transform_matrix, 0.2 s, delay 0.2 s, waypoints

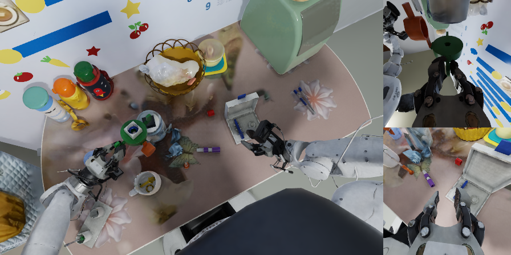R 257 -283 90, 74 42 -52, 42 -90 -13, 37. L 448 100 188, 23 -97 5, 97 23 0, 8. Camera 213 -20 914, 22 -14 -97, -54 -84 0
right matrix: 0.524 0.423 0.739 0.257 0.128 -0.897 0.423 -0.283 0.842 -0.127 -0.524 0.090; gripper: 0.037
left matrix: 0.011 0.973 0.231 0.448 -0.053 0.231 -0.971 0.100 -0.999 -0.002 0.054 0.188; gripper: 0.008

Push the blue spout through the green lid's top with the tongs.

right matrix: 0.568 0.378 0.731 0.260 0.122 -0.917 0.380 -0.333 0.814 -0.127 -0.567 0.090; gripper: 0.038
left matrix: 0.014 0.972 0.235 0.451 -0.060 0.235 -0.970 0.100 -0.998 -0.001 0.062 0.191; gripper: 0.000
